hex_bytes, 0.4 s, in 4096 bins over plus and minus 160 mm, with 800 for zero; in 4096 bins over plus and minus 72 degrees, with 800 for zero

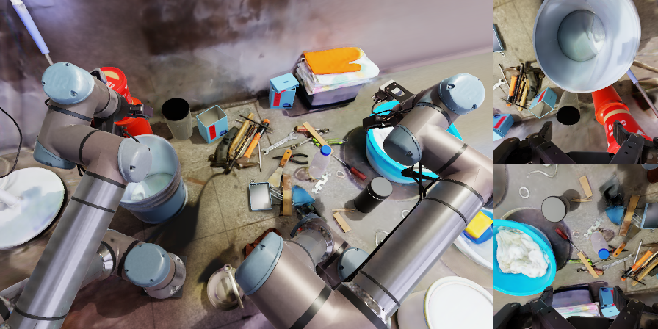R 413 649 514, 0 89 45, -100 2 -4, 87. L -326 636 531, 0 87 49, -100 0 0, 88. Camera 1061, 2 86 50, 100 -2 0

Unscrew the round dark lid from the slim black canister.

B5667FC0A79D9816A6017800800800800800800000
